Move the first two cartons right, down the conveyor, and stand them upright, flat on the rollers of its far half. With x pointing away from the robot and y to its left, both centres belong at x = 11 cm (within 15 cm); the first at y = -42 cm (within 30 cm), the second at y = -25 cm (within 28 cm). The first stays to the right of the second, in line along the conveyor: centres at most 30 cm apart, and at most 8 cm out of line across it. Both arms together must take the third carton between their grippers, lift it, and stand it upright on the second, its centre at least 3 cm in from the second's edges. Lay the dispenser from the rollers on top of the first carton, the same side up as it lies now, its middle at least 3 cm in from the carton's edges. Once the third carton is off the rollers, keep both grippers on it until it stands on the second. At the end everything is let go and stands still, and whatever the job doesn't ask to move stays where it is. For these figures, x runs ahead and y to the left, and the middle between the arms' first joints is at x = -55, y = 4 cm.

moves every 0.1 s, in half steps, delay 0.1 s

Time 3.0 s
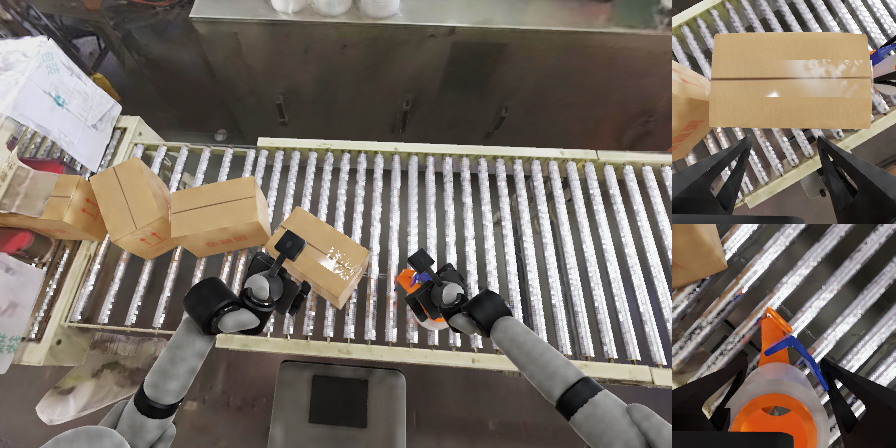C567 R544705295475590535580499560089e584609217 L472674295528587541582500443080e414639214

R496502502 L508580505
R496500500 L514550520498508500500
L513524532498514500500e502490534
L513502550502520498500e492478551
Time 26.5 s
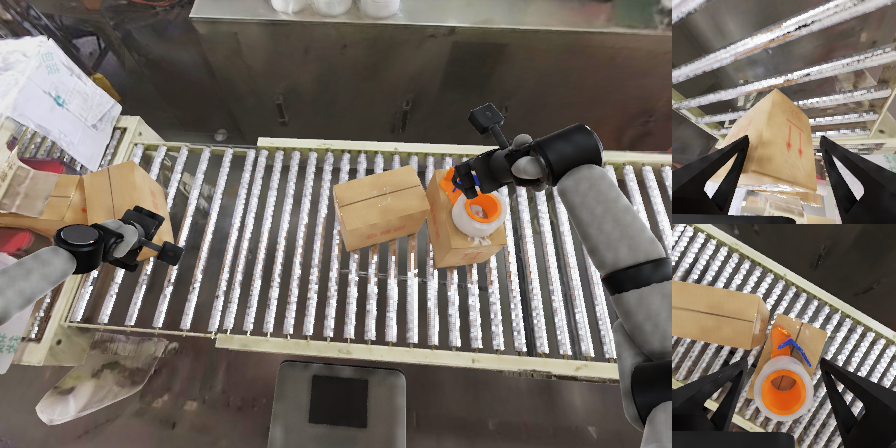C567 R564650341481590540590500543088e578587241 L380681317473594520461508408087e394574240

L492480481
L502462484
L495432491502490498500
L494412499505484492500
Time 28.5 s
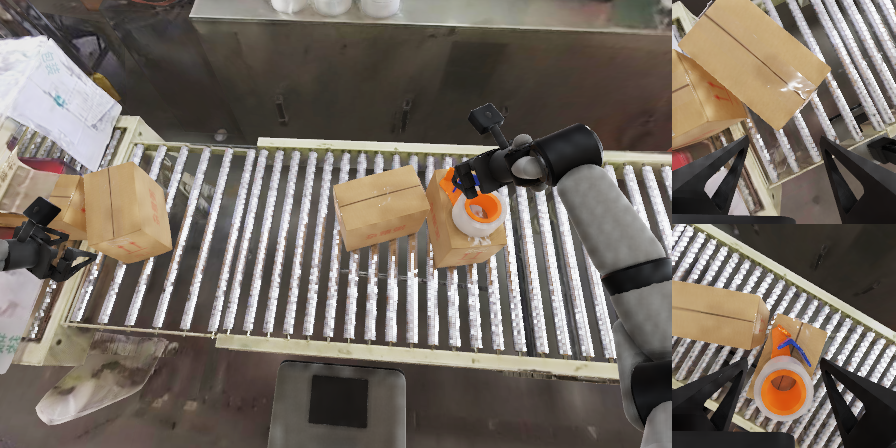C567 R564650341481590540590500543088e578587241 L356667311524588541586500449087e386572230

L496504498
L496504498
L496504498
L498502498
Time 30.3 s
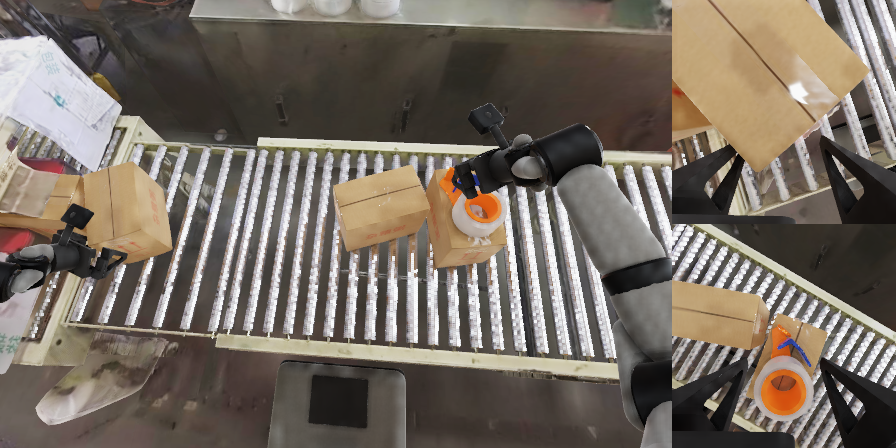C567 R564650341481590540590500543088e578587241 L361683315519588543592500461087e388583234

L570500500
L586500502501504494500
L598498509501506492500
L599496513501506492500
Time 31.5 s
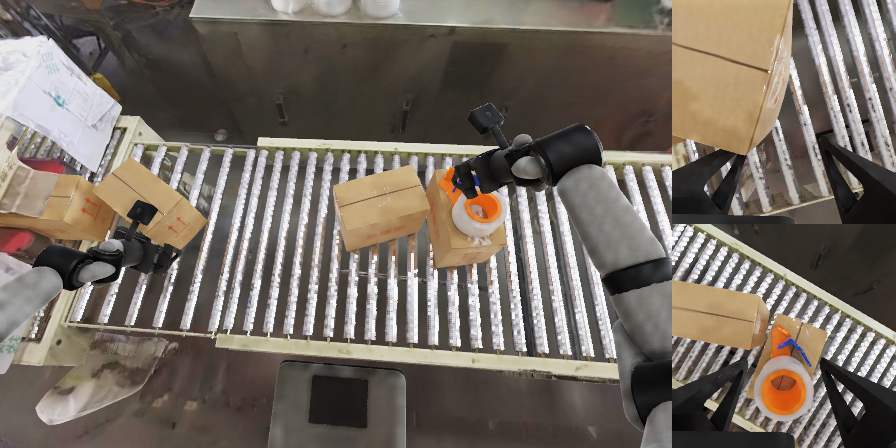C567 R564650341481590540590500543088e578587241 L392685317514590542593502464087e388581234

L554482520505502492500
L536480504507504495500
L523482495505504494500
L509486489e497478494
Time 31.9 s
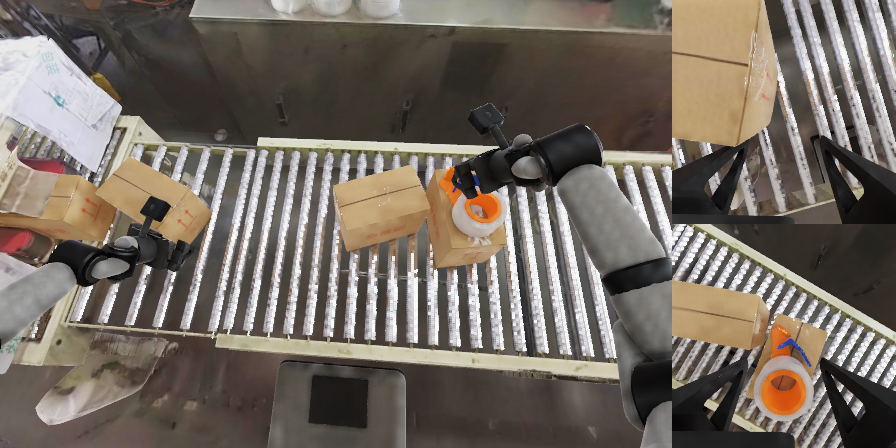C567 R564650341481590540590500543088e578587241 L399684318516589543593500464087e389581235

L505492494
L502492502
L501486510
L501488508
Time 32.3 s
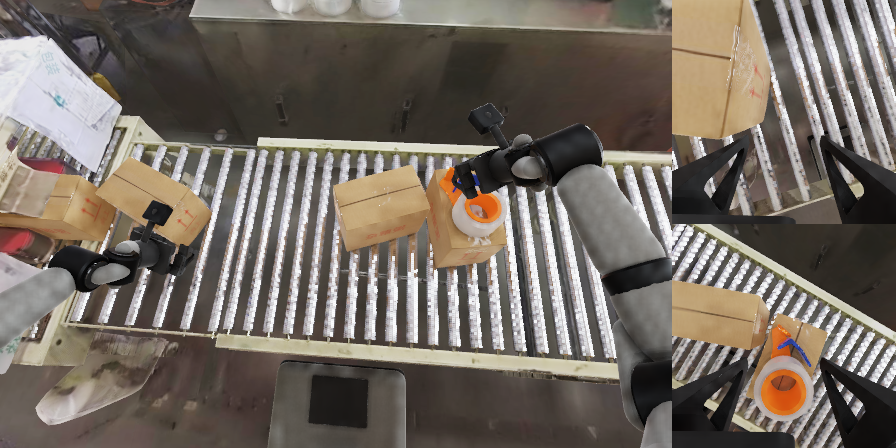C567 R564650341481590540590500543088e578587241 L401684316518589542593499463087e389579234

L499490508
L499494506
L502496502
L504498502
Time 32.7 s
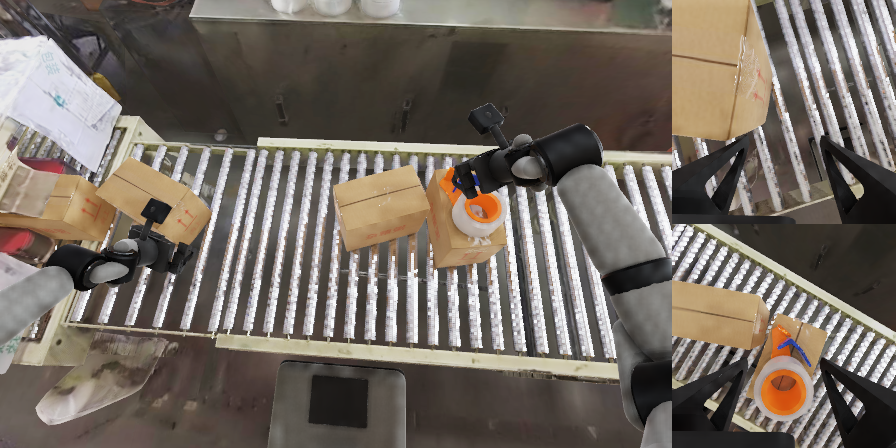C567 R564650341481590540590500543088e578587241 L401683317518588543593499463087e388578234

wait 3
L500482496
L499466492
L485436492502502504500
L473418491501504508500
L440420513500512520500
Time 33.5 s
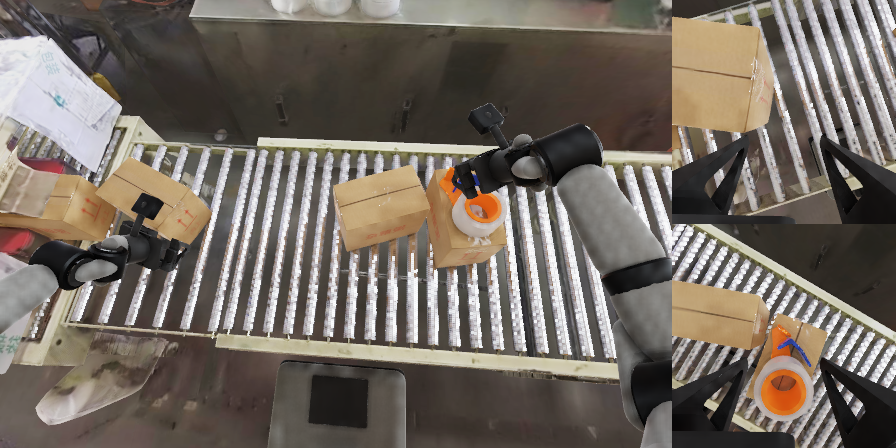C567 R564650341481590540590500543088e578587241 L400674317518588545592500461087e387573232

L414432535501520530500
L391456558503526541500
L385472572505530545500
L385490574503532545500
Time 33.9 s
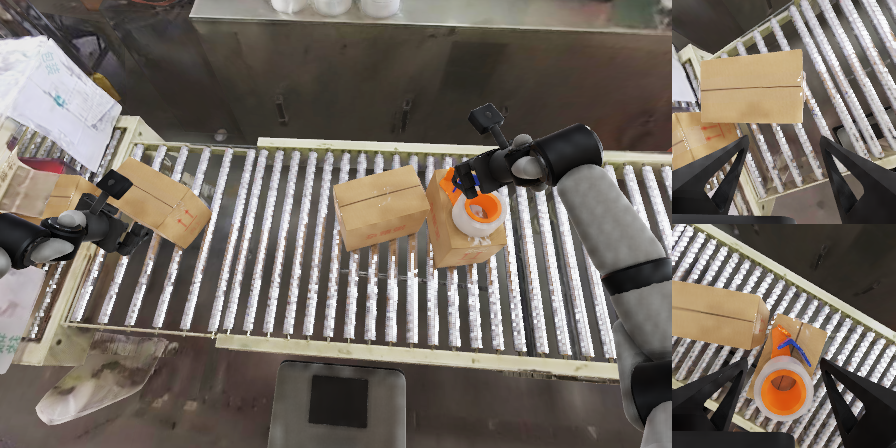C567 R564650341481590540590500543088e578587241 L382661325505589544583521448087e388568232

L391496572501532542500
L402510567502530538500
L413528559500526534500
L446546534497518524500
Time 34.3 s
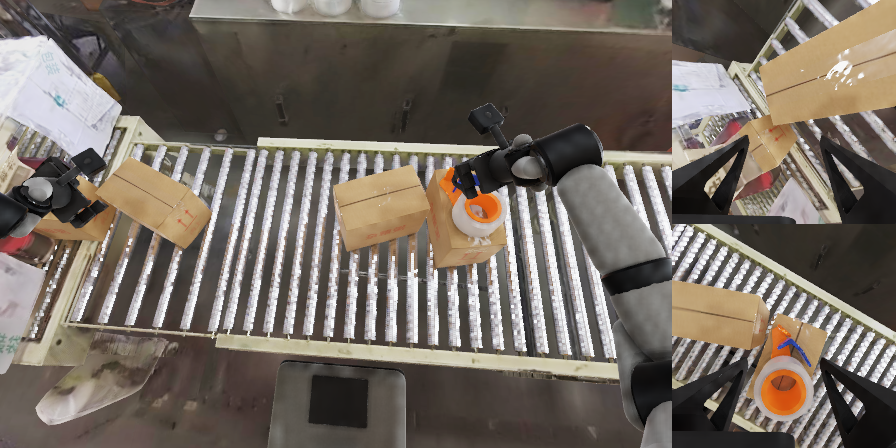C567 R564650341481590540590500543088e578587241 L358657340488587549560545434087e392575241

L474548519496512514500
L497534508497508506500
L506520501
L501514492
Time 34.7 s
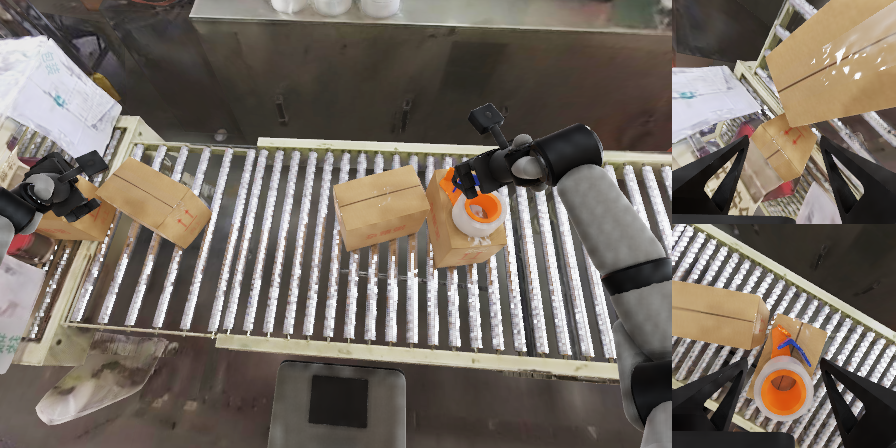C567 R564650341481590540590500543088e578587241 L352662345484585550551550430087e398583249

L499510494
L499510494
L498508496
L500506498
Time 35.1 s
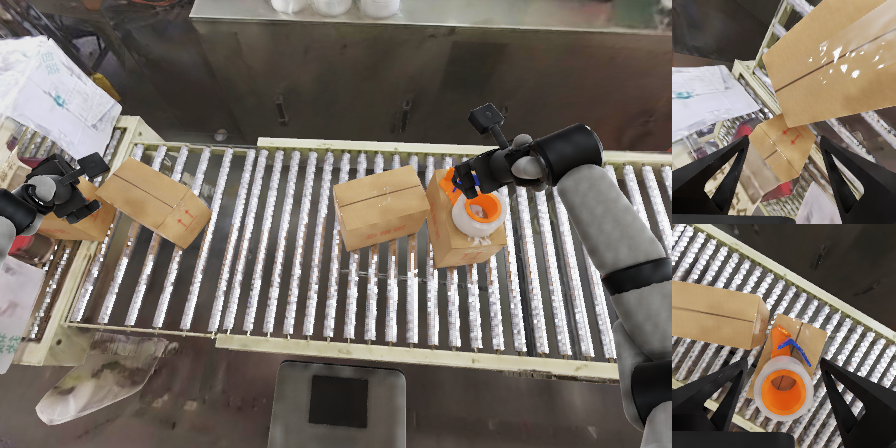C567 R564650341481590540590500543088e578587241 L352663344484586549551549430087e398583248

hold
hold
hold
R500500500500500500491 L498510500
R500500500500500500491 L500518502
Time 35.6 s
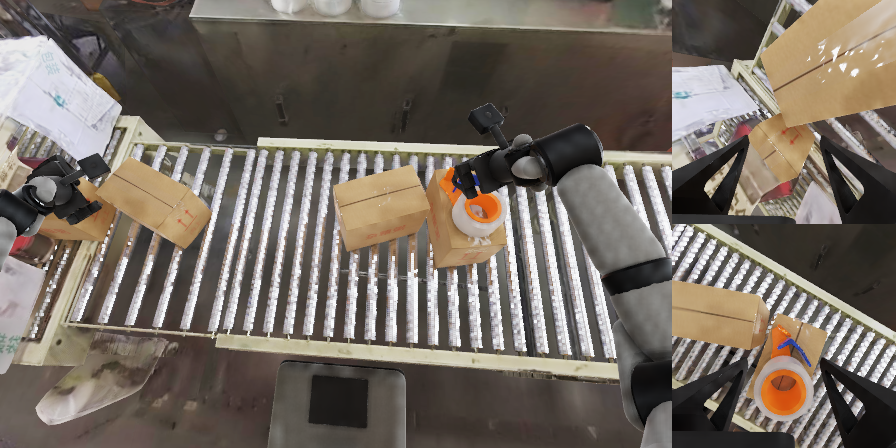C567 R564650341481590540590500543087e578587241 L352663344484586549551549429087e398584249

R500500500500500500494 L504536504
L507550507
L512564503
L518570502
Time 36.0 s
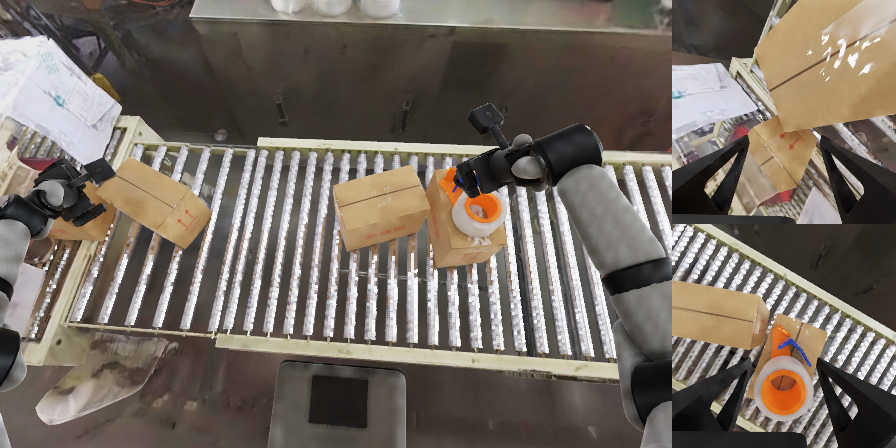C567 R564650341481590540590500543079e578587241 L350669345482585550550551430087e401590251

L520568498
L521562496
L528548497496504496500
L534534500499504494500
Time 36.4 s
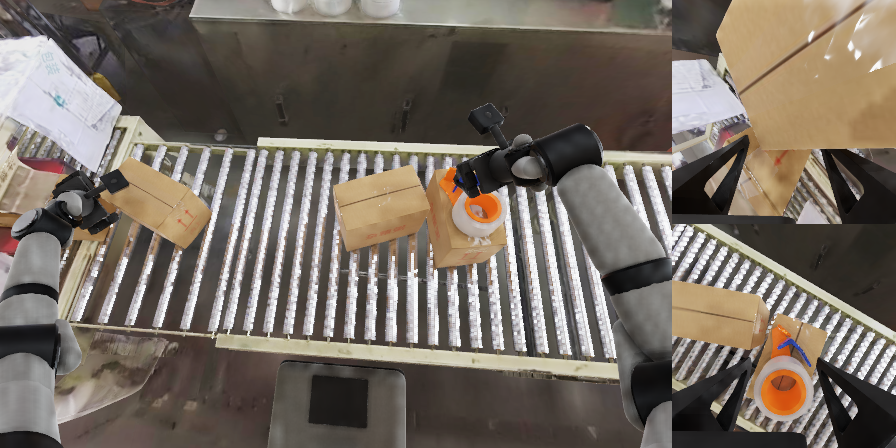C567 R564650341481590540590500543079e578587241 L351680345482585549550551430087e404601251

L539520494501504492500
L547514491503504488500
L560510487500508486500
L566512485499510488500
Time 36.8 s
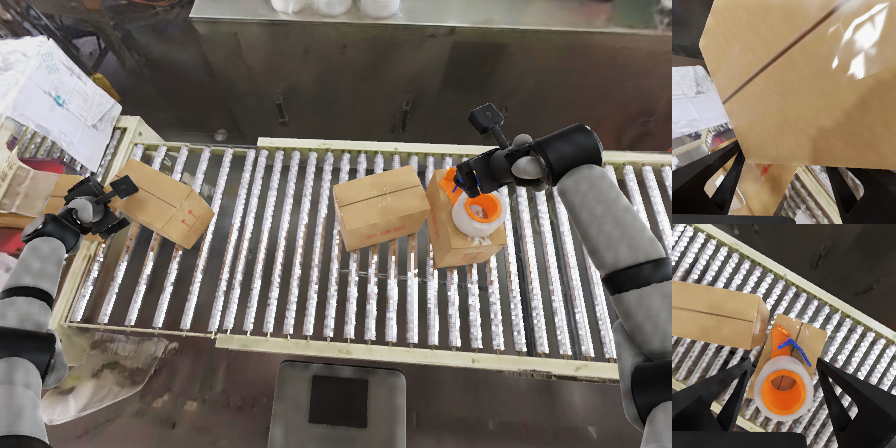C567 R564650341481590540590500543079e578587241 L356682343485585550551550430087e402599250

L578512487497518490500e466490464
L589512492495522489500e471494469
L601514495491528491500
L605516498491532493500
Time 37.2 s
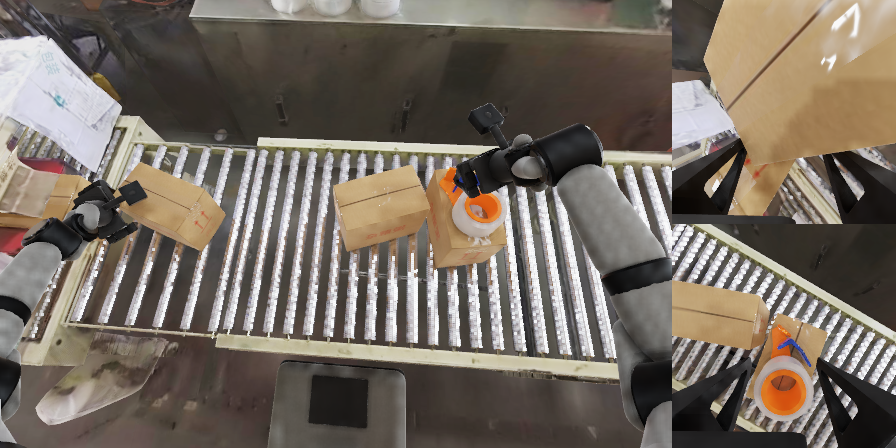C567 R564650341481590540590500543079e578587241 L364682340491586551546549426087e396594244

L610516508491540495500
L615514519490548497500
L618512527492554499500
L619514532494556501500
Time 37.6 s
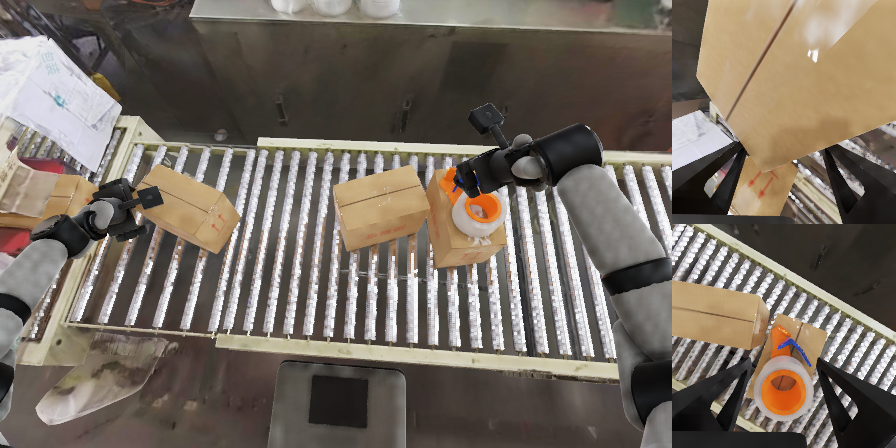C567 R564650341481590540590500543079e578587241 L375682341499588547527546415087e396593244

L617514531494552499500
L615514531494548499500
L616514527494540499500
L618512523492532497500
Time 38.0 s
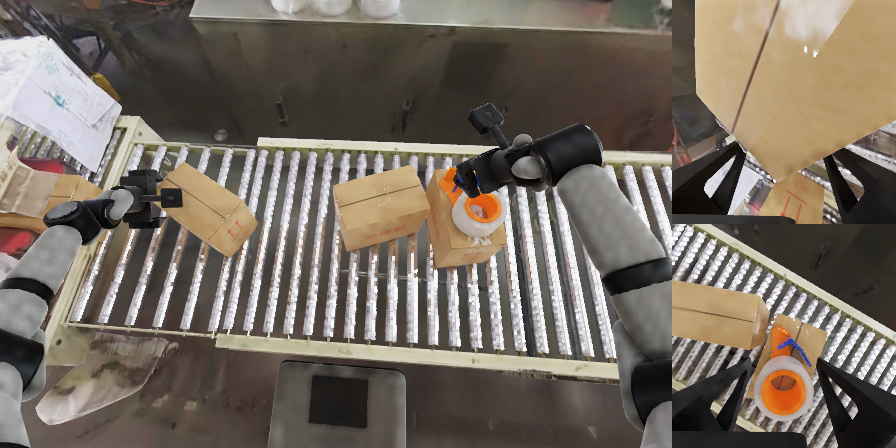C567 R564650341481590540590500543079e578587241 L387682347507589544499544410087e402595250

R478502496500492500500 L617512515492528495500
R457504491502484500500 L614510509491524495500
R410506480502466502500 L609512496491520495500
R382508473504454502500 L614510491489520493500
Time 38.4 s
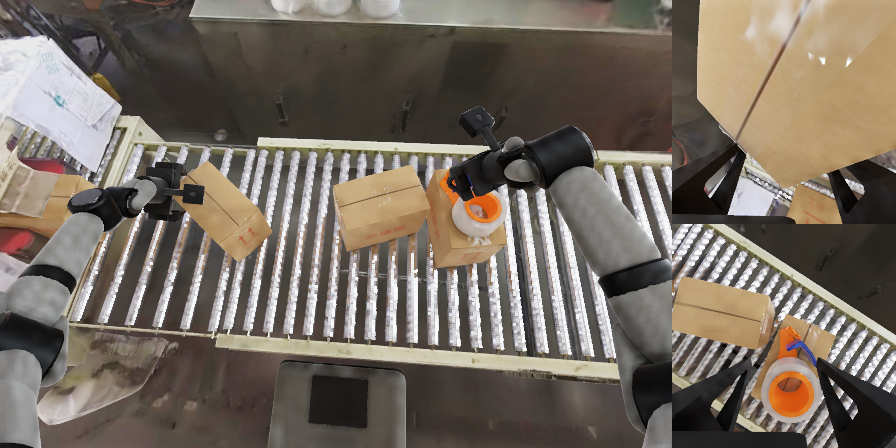C567 R558650339478590539587500549079e578587241 L400682350511591540487541410087e405596253

R365516469504446500500 L613510479487518488500
R362516472506446501500 L606508472485512486500
R360526474506446503500 L599508463485508486500
R348536473506444505500 L591508458487506487500
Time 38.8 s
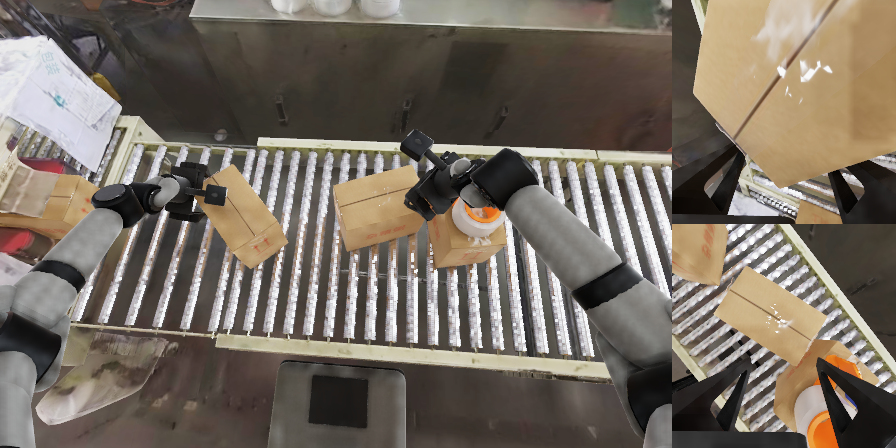C567 R534655333466589531564498576079e577587241 L415682348517593534483536408087e405595252

R347536469506444503500 L584506451487502487500
R347528469506444503500 L578504448488500485500
R348516471506444503500 L566504453491500487500
R352512473506444503500 L555502460493500489500
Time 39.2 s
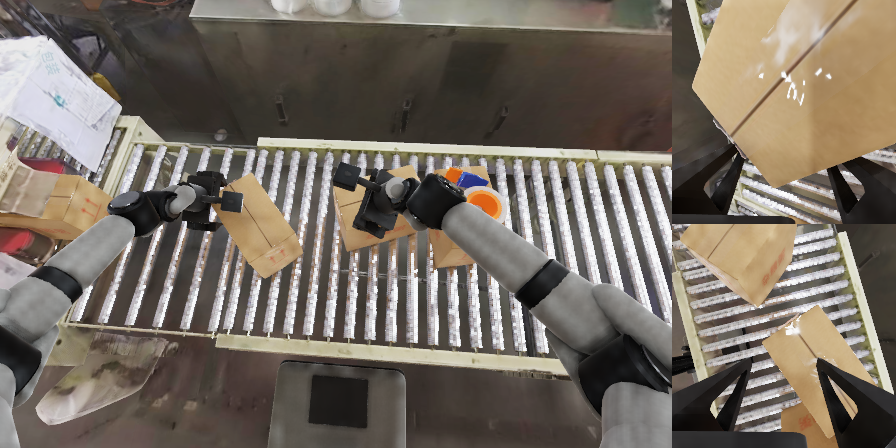C567 R504662326456588518530496595079e569592247 L425682341522593529488532406087e401593249

R362516472504448502500 L529502473495500491500
R372522474504454502500 L510502481497502492500
R407520482504468502500 L499502488497504494500
R433516486502478502500 L495502489496504496500
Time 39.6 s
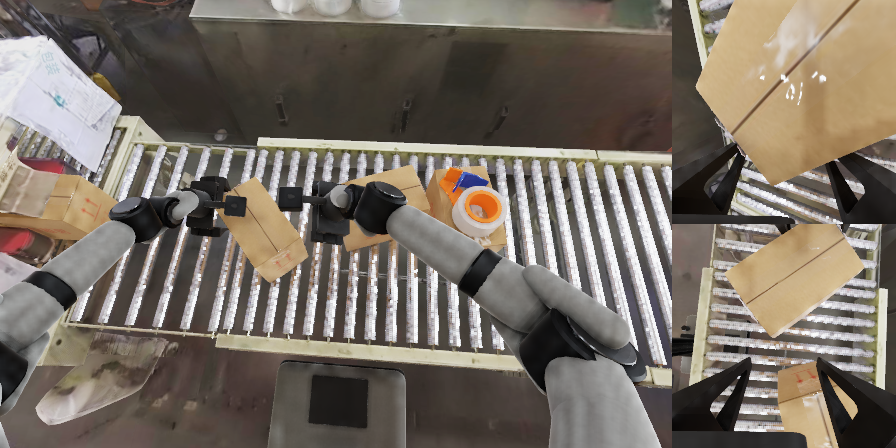C567 R480666321451587505498493600079e558595253 L428682338525593529489532406087e399592247

R469510492500488502500 L495504491
R491510493 L501506492
R497506494 L505506492
R496506496 L505504492
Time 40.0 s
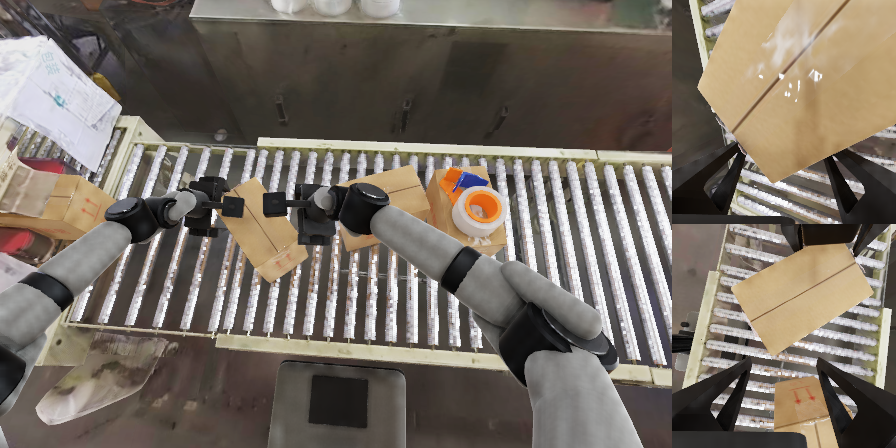C567 R474667321450587503492492599079e554596255 L428682338526592528488532406087e399591247

R496506496 L503504492
R496506496 L503504492
R496502496 L503504492
R496502498 L503504494
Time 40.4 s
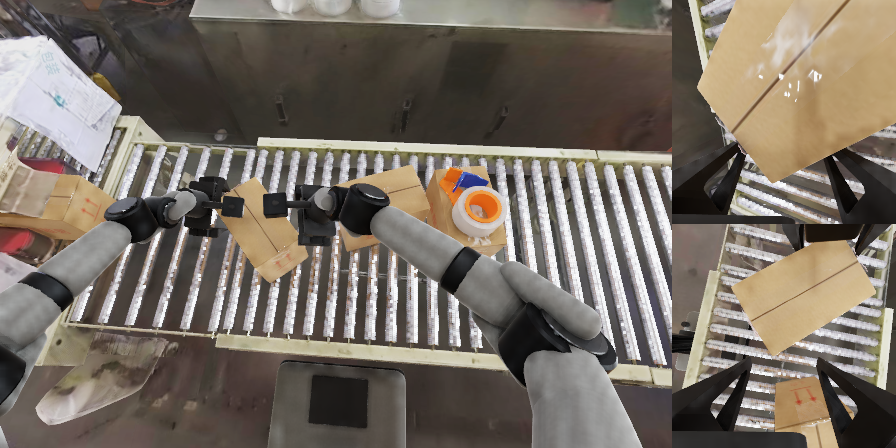C567 R474667320450587502491492599079e554596255 L428681337527592528489532406087e399591247

L503504494
L502504496
L500504496
L500504496
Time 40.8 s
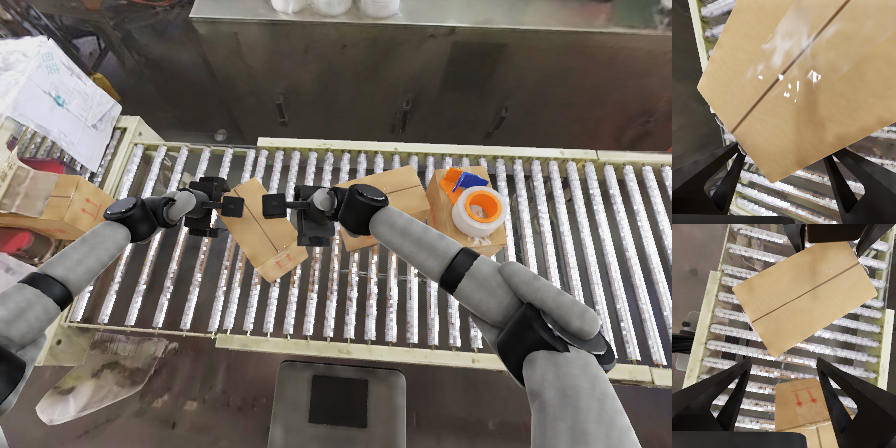C567 R474668320450586502491493599079e554596255 L428681337527592527489531406087e399591247

L500504496
L502504496
L500504496
L500504496
L500504496
L500504496
L500504496
R496498496 L500504496498500500493
R491496491 L500504496498500500493
R485508488 L500508496492496497500
R481518490500504500500 L499512494487494494500
R484542496 L495520493477488489500
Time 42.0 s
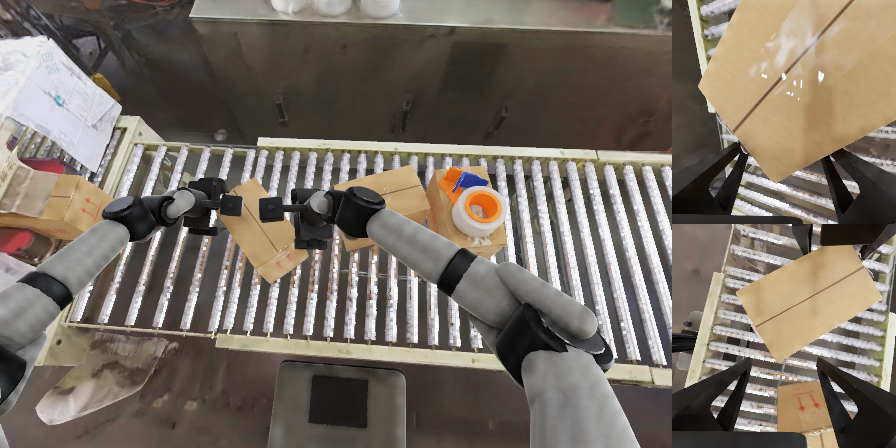C567 R471668318450586501489493599079e553597255 L427682337528593525491528405082e400592248

R488560503 L492524495468482484500
R491568507 L494526495466480482500
R483564504 L500518502472480483500
R479546508 L511500511485486488500
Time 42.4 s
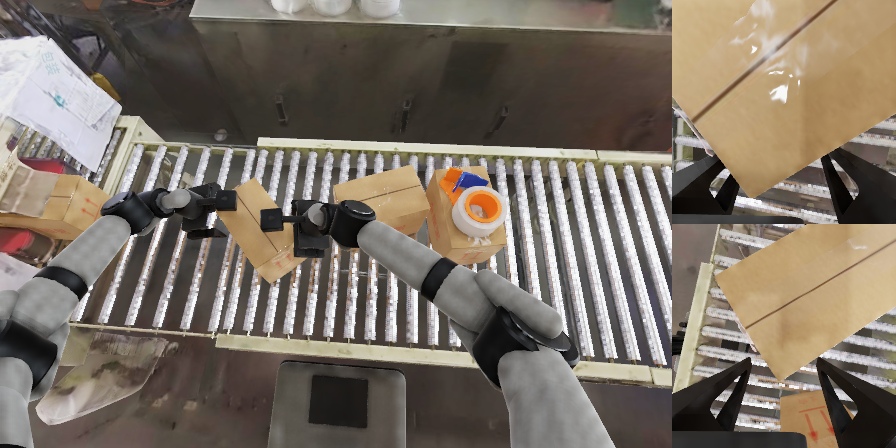C567 R470681318451587501491494599079e548603255 L425688333536593506503505400081e404596251

R477532509 L517490514495492493500
R474510513 L519486512
R472496513 L527484511
R475492509 L525484511
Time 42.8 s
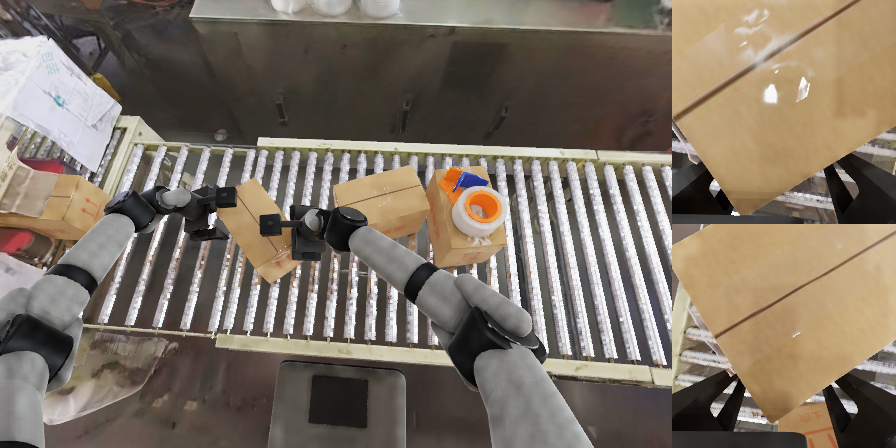C567 R468688319452588501492494600079e543606255 L426689332539592501509497400081e406598253

R477490505 L525484511
R480490502 L525484511
R482490502 L523486513
R484490502 L523486515
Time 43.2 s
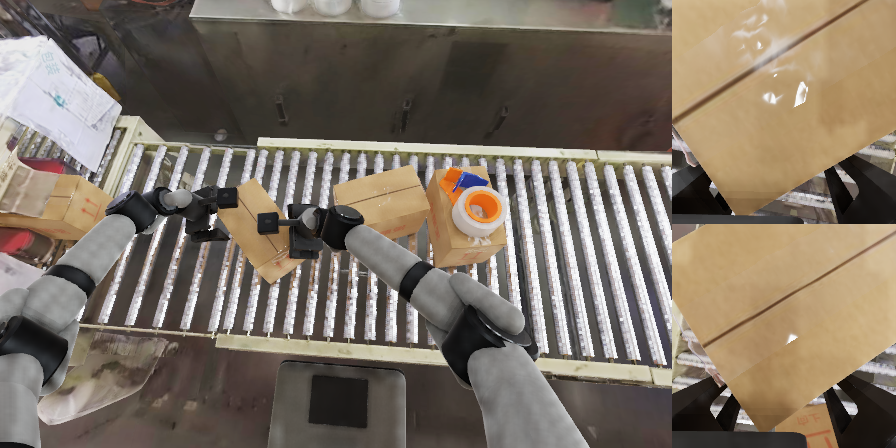C567 R467688320452588501492494600079e541606256 L426689332538592502511497401081e405597252

R484490502 L523484515
R486490500 L523484515
R486490500 L523486515
R488490501 L523488513
R488492503 L523488513
R488492503 L523488513
R490492501 L523488513
R490492501 L523488513
R490492501 L523488513
R490492501 L523488513
R490492501 L523488513
R490492501 L523488513
R490492501 L521488510
R490492501 L523488513
R490492501502498502486 L523488513504502496486
R490492501502498502486 L521488512504502498486
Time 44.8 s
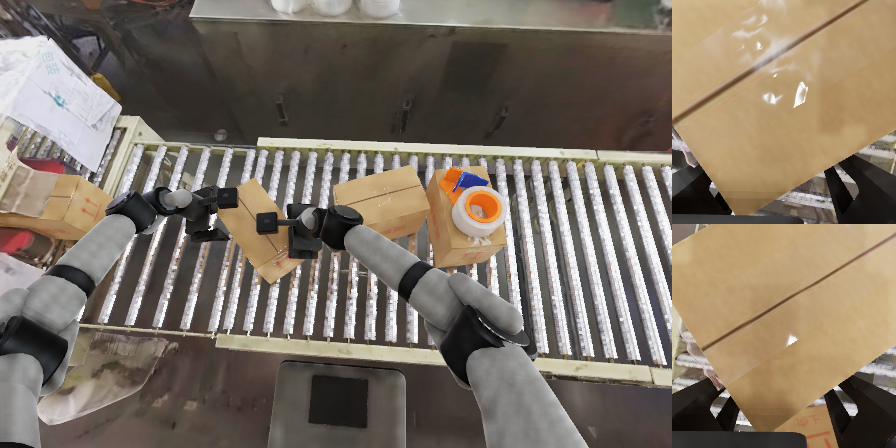C567 R466688320452588501492494600079e541606256 L426689332538592502511498401078e405597252

R490492501502498502488 L523488511502504496491
R490492503502500502492 L529488509502504496500
R491492505504500502493 L529488507502504496500
R491490505504500502494 L529486509502504496500
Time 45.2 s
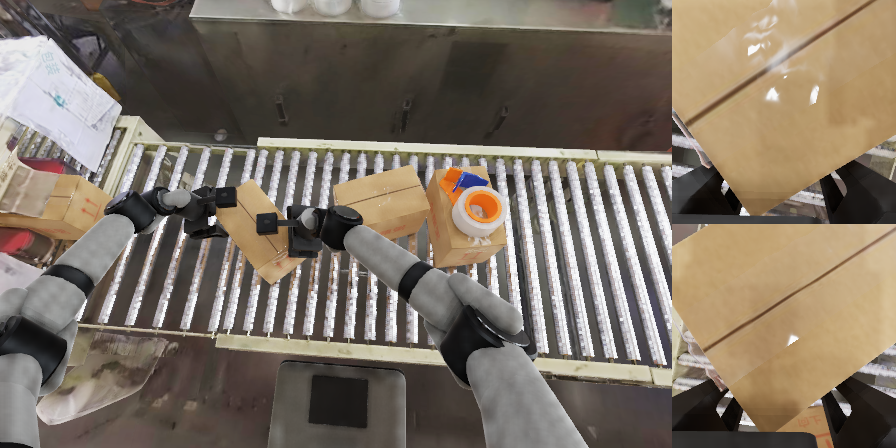C567 R466688320452588501492495600072e541606256 L425689332538593503512498401067e405597252

R491490505504500502494 L529486509502506496500
R485486508504500502504 L536482506502506496500
R477482509 L542480503502504496500
R470472513 L548468501503506494500
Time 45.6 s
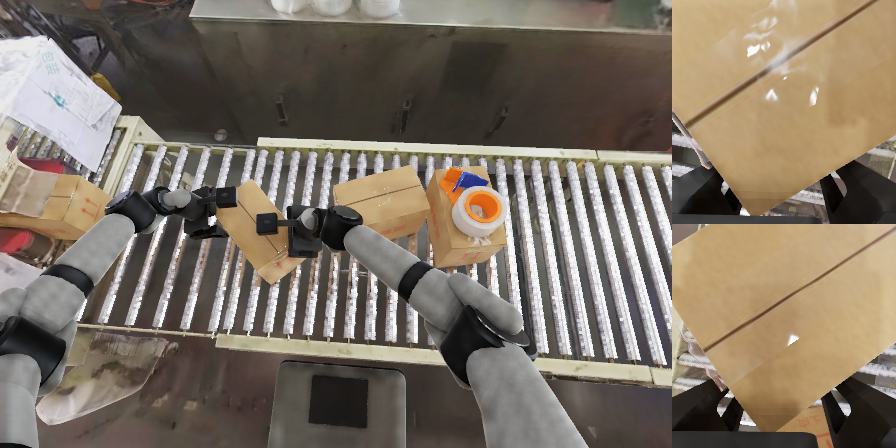C567 R466688320452588501492495600071e541606256 L425689332537593503512498401067e405596252

R466462514 L558460503503508492500
R462444518506498505500 L568444506505510491500
R455424521507498507500 L577430511507510489500
R453396523509498509500 L575410516507510489500
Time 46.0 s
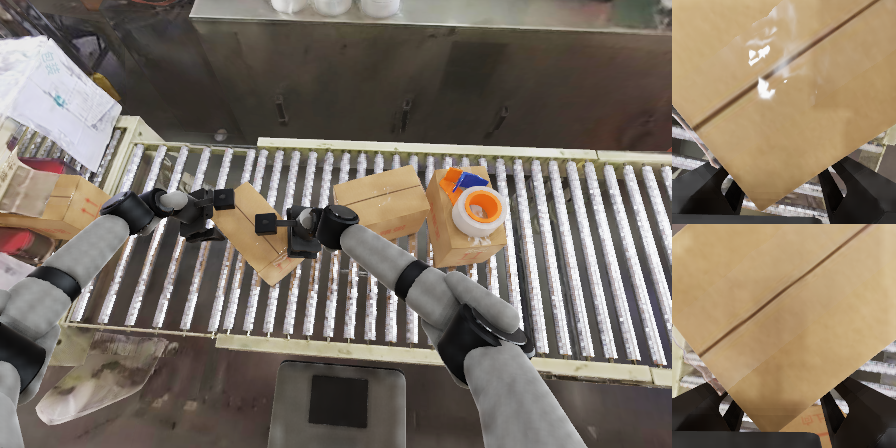C567 R467688318455589498493498600069e540605256 L424685329534594502515497401067e401593250

R452370529511496511500 L573396516505512489500
R456348531513494512500 L571380516506512487500
R457340527513494512500 L571370514506514487500
R467336524511496511500 L579366511504514486500
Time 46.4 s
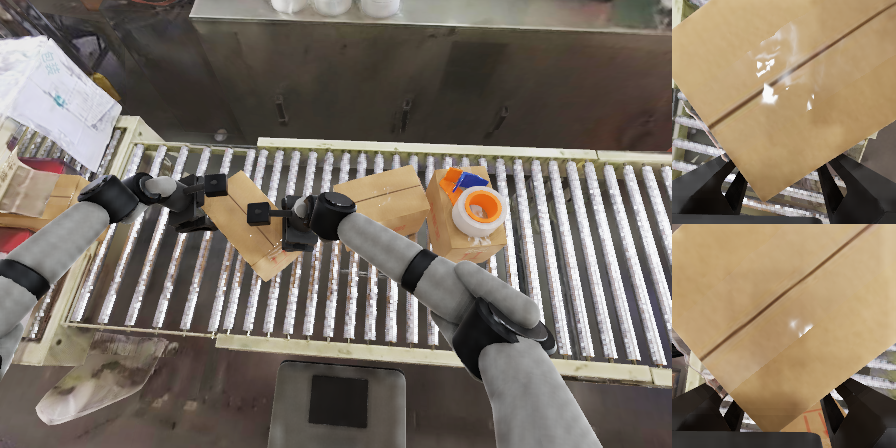C567 R466675319456590498494499600069e544600257 L424670330534594503516498401067e398584247

R475334525511496511500 L587364512504514486500
R505342531511496511500 L617372515506514487500
R526352535513494512500 L637380517505514489500
R562376537511496509500 L673404519505516489500
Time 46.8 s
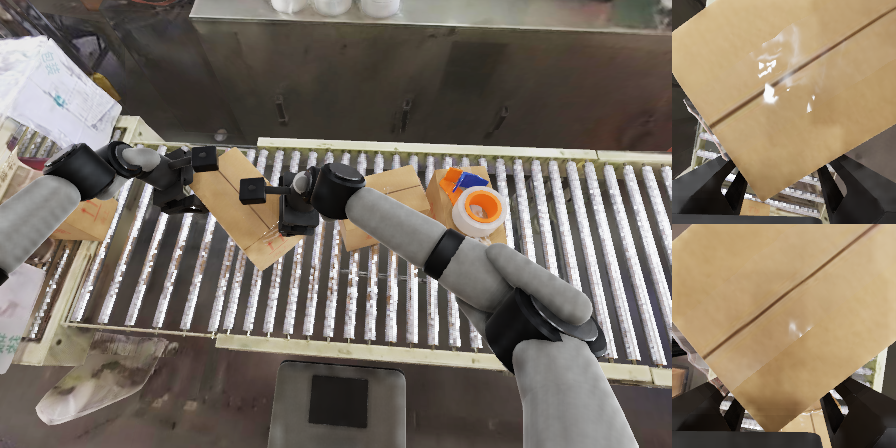C567 R470655320454589498494499600069e551590258 L429651332534594504517498402067e397575247

R584394540513496508500 L695420522504516486500
R604418542511496507500 L717440524504516486500
R610432543511494509500 L723452525506518487500
R612442543511494509500 L724460527507518489500
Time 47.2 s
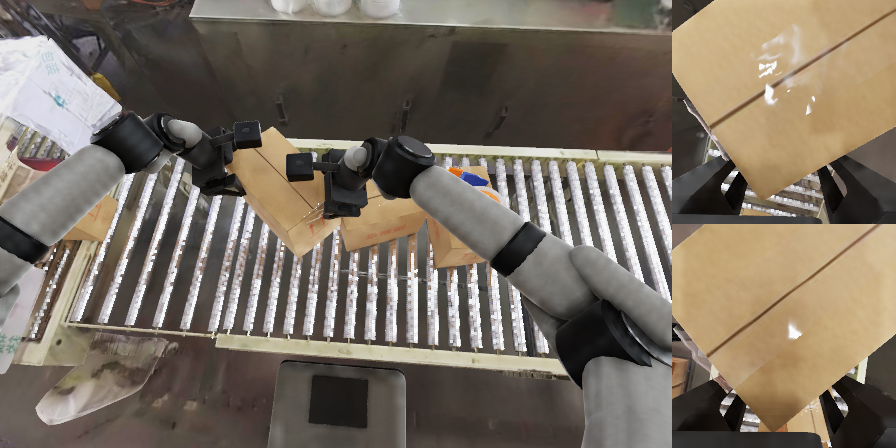C567 R493646325454589498494499600069e564583252 L452644337535594503518497402067e405574254

R612446541511496509500 L725462525507516489500
R602454540511496507500 L715466520507516491500
R594458539511494507500 L705468519507516491500
R569464534511494507500 L675470516507514489500
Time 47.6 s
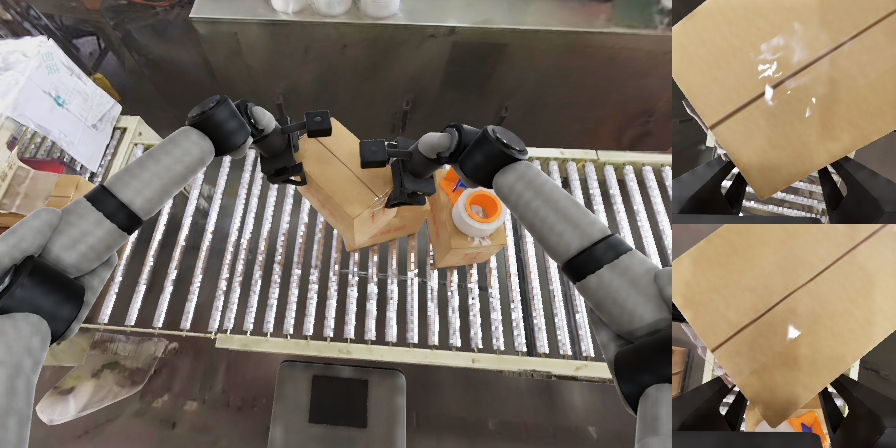C567 R522646330454589499495499600069e573581246 L481646343535594502516496401068e423579265

R549468530511494509500 L652472511507512489500
R515474526509494509500 L616476507507510489500
R498480520509494509500 L594482505507510489500
R480480518509492507500 L570486502507510489500
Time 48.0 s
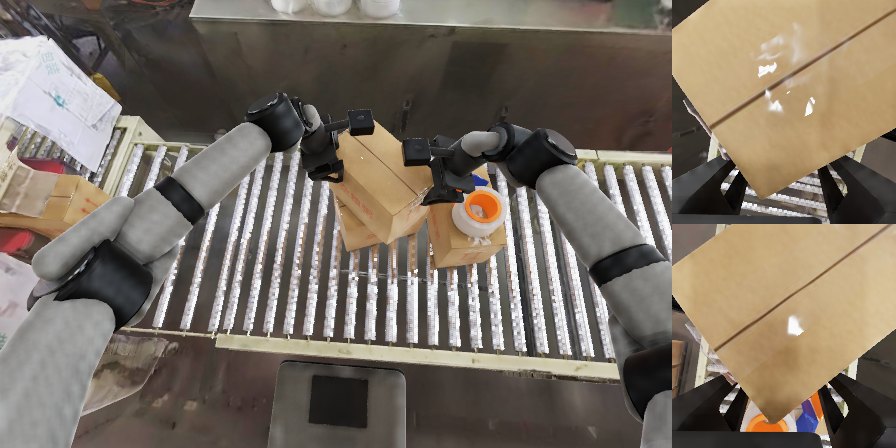C567 R537649332454589499496498600069e575582245 L496648346535594502514497401068e437582269

R474484513509492507500 L556492500505510491500
R475486509507494507500 L544496499503508490500
R481488506507494507500 L534500500503508492500
R492490501505494507500 L524500503503506492500
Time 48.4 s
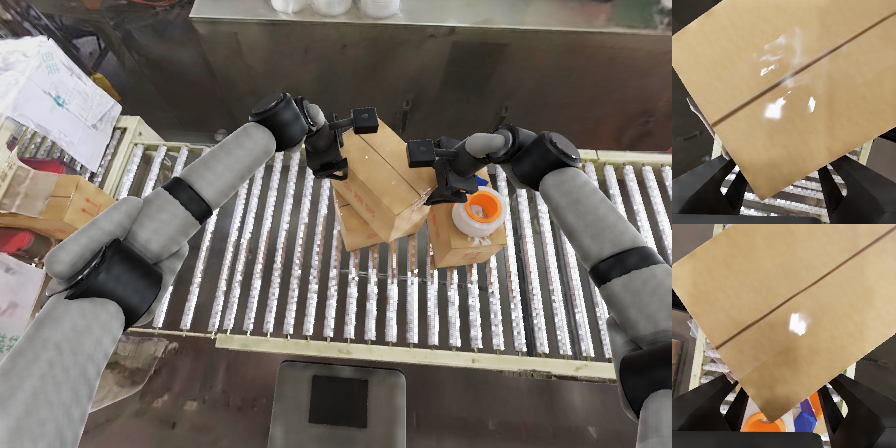C567 R538650333453588500494497600068e575583244 L498649347537593503513498401068e439582270

R502492496506494505500 L513500506503506494500
R509490493504496504500 L505500507
R515490492 L497498508
R513490493 L497498506
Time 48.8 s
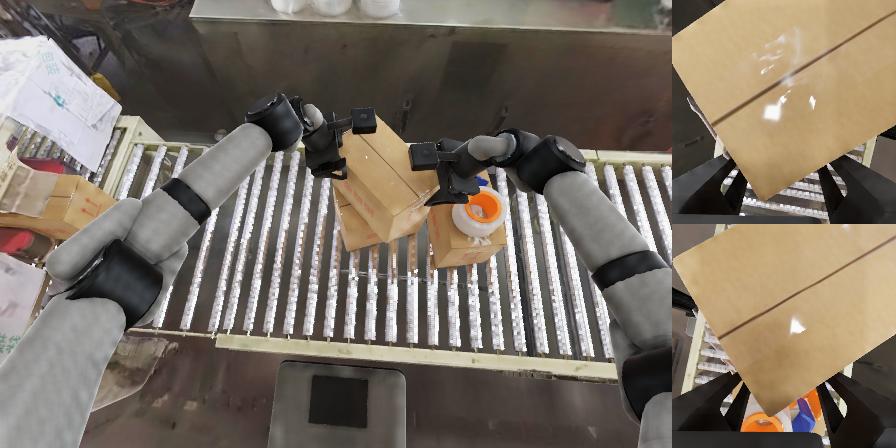C567 R539650332451587501492494599068e575584244 L498649348539592502509499400068e439583270

R510492497 L497498506
R508494497 L499498506
R508494497 L499498506
R508494497 L499498506
R508496497 L499498506
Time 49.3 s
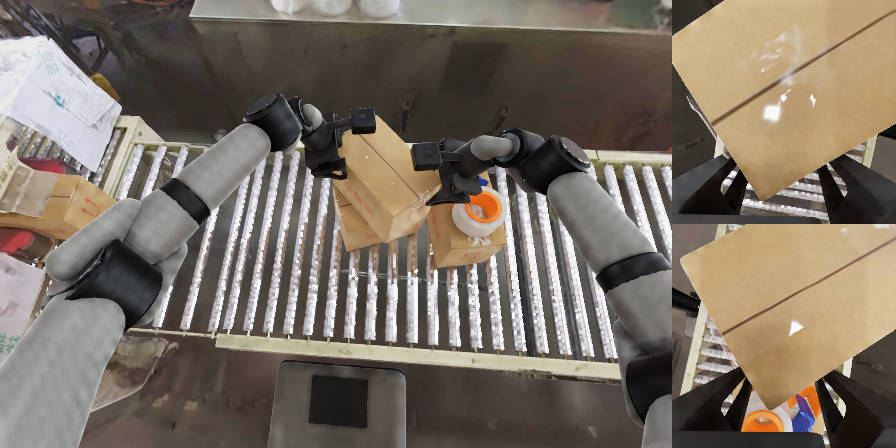C567 R539649332450587502491493599067e576584243 L498650348540592502508498400068e438583270

R508496499 L497498506
R506498499 L500498504
R506498499
R506498499
hold
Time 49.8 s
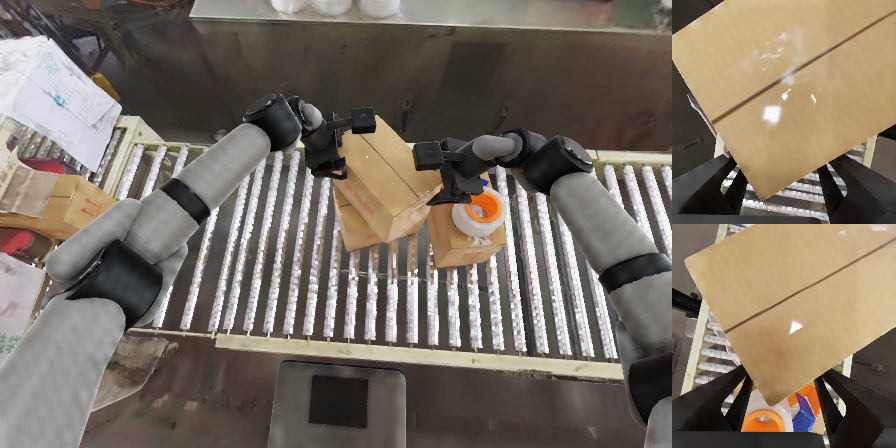C567 R540649332450587502492493599067e576583243 L498650348540592502509498400068e438583270

hold
hold
hold
R506500501500500500523 L494498499500500500523
R512500501500500500523 L488498501500500500523
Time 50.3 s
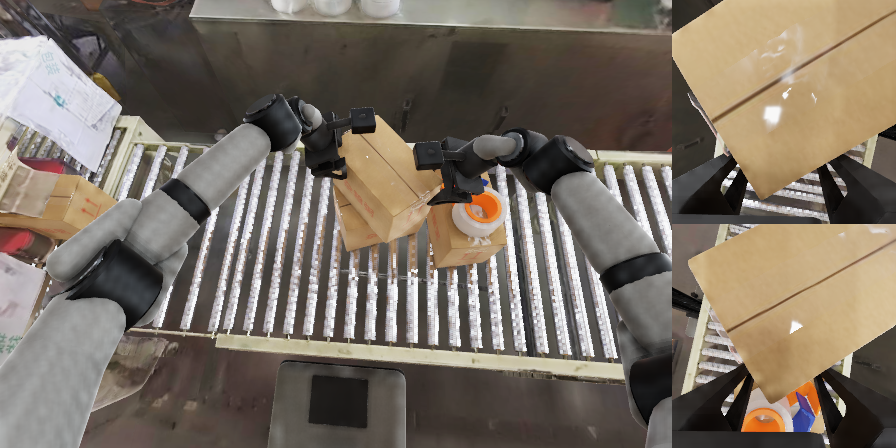C567 R540649332450587501491493599070e576583243 L498650348540592502509499400072e438583270

R526498505500502500515 L472494499502500502514
R540498504 L456492497
R553490498 L439482491
R555480492 L431472486
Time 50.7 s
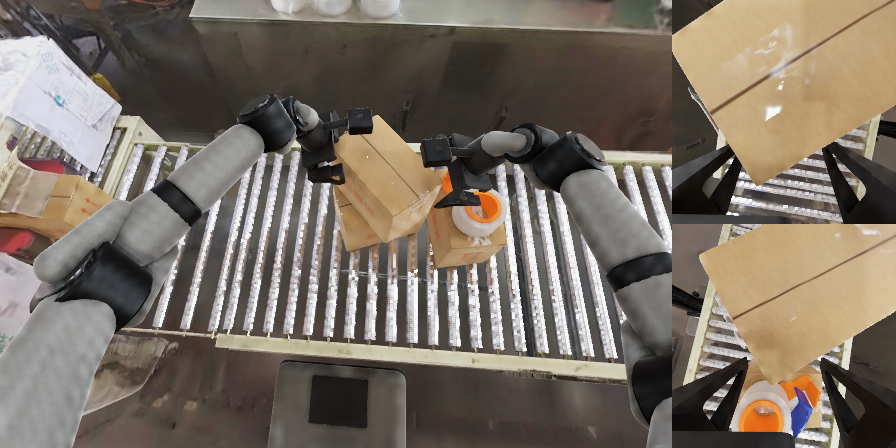C567 R543647332449586501490493599088e577583243 L496648347541591502507499400089e434583269

R568466488 L428458482
R568456486 L426448480
R556464488 L437458485
R539476492 L451472490
